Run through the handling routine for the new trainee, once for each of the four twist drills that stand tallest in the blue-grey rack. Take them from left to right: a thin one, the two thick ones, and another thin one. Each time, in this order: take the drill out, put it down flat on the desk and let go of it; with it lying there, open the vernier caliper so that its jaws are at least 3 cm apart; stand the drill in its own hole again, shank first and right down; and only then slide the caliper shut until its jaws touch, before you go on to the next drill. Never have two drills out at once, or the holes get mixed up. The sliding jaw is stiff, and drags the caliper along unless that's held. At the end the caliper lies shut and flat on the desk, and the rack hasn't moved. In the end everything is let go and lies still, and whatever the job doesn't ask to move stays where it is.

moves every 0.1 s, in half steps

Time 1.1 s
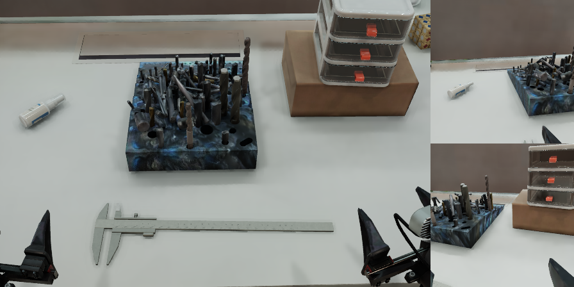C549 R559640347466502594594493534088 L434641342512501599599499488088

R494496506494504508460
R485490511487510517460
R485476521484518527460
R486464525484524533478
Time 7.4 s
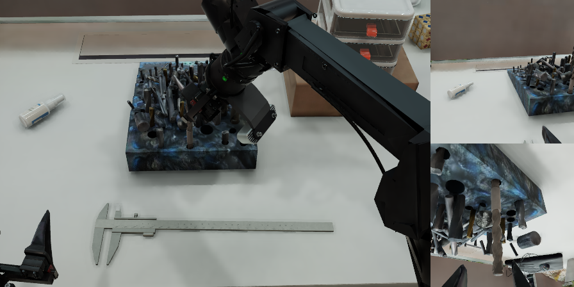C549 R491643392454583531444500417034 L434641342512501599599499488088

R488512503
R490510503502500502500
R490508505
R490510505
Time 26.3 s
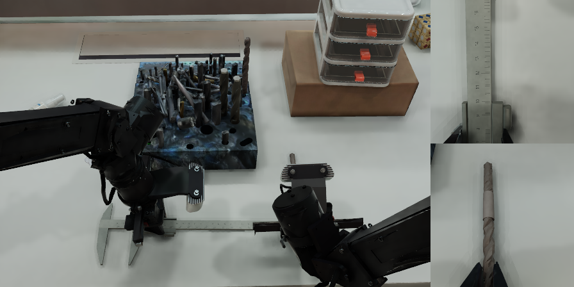C549 R536680371503559581600495500009 L477682361528596498501498400029

R489474513510502507491
R489472515511502509491
R489472515511502509491
R489472515511502509491
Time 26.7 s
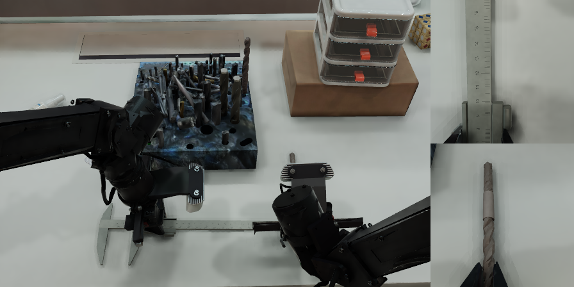C549 R536679372503559581600495500009 L477682361528596498501498400029

R491476513510502507491
R495484508506502504491
R498492504
R498496502
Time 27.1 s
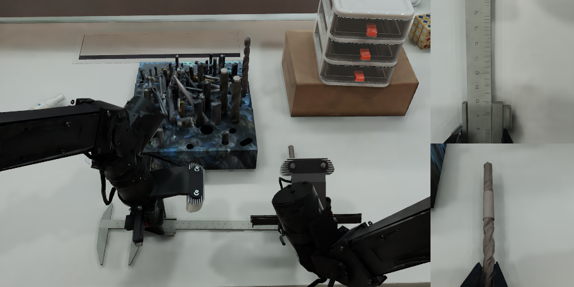C549 R535677373502556583600498499009 L477682361528596498501498400029

hold
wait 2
R496492502498504506491
R492486503495510514491
R488480503489516519491
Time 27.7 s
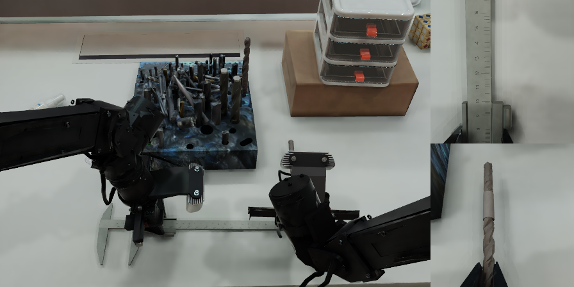C549 R534674375502556583600504495009 L477682361528596498501498400029

R488478501484522523491
R484476501482524527491
R484476501480526531491
R482474501480526531491
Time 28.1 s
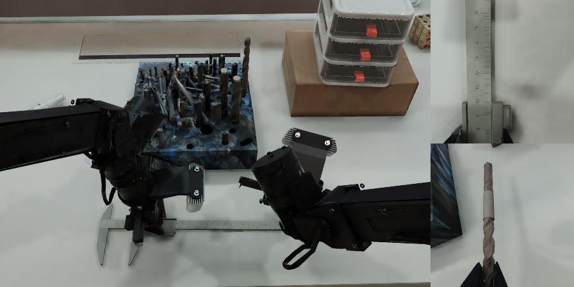C549 R530667377504563577595521478009 L477682361528596498501498400029

R478472501480526533491
R478472501480526533491
R476472500478526533491
R476476500476526531491
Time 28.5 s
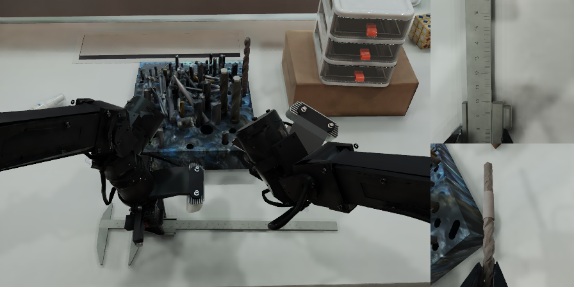C549 R524658379501571571583539460009 L477682361528596498501498400029

R478478499476526531491
R480478499478528531491
R482478501478528531491
R482480501478528531491
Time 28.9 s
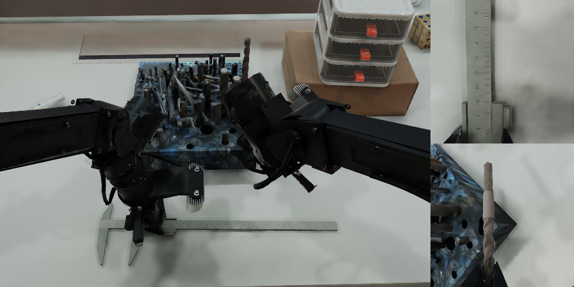C549 R519651381498577563565550442009 L477682361528596498501498400029

R482480499478526531491
R482482499478526531491
R482482499478526531491
R482484499478528531491
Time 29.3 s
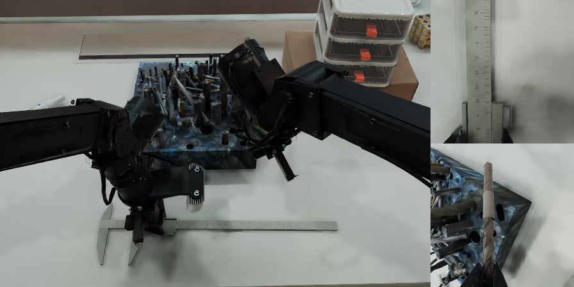C549 R515645382491582557542555427009 L477682361528596498501498400029

R482484497478528529491
R482484497478526531491
R482484495478526531491
R480486497478526531491
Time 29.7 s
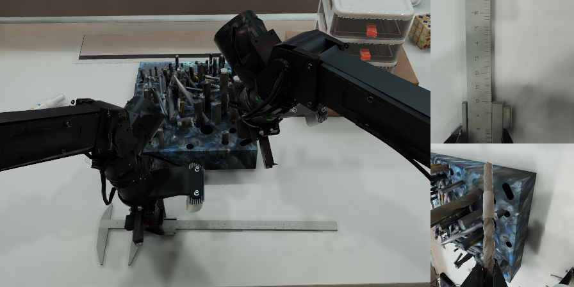C549 R510640384484584551517553417009 L477682361528596498501498400029

R478488495476526531491
R478488495476528531491
R478488495476528531491
R476490496478526531491
